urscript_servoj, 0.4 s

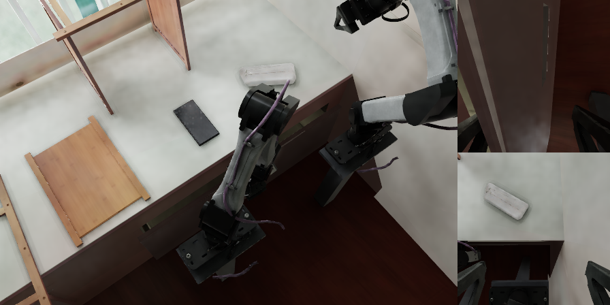R joints -22 60 84 -88 -9 -20, 188 -289 318, 46 -2 -89, 0 -100 2, 90. L joints -64 134 30 21 -17 27, 141 55 -144, 30 2 -95, -95 1 -30, 71. Camera -205 355 1013, 35 -25 -90, -58 -81 0
servoj([-0.3857, 1.0473, 1.4646, -1.5366, -0.1574, -0.3567]) # right
rq_move(0) # right
servoj([-1.1239, 2.3389, 0.5156, 0.3673, -0.2898, 0.4700]) # left
rq_move(53) # left

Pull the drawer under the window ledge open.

servoj([-1.3490, 2.2921, 0.4687, 0.3106, -0.2452, 0.2227]) # left
rq_move(56) # left
